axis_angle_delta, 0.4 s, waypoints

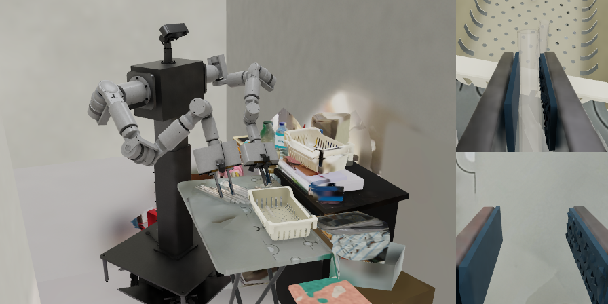R 564 -345 169, 45 -20 -87, -66 -73 -17, 34. L 569 -48 103, 59 -47 -66, -54 -83 11, 11. Camera 1381 -1537 856, -53 78 -34, 83 56 0

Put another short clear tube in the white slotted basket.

right position: 0.0 0.0 0.0; gripper: 3.5
left position: 5.9 -3.8 4.9; rotation: 0.00 -0.61 -0.80 14.7; gripper: 0.6
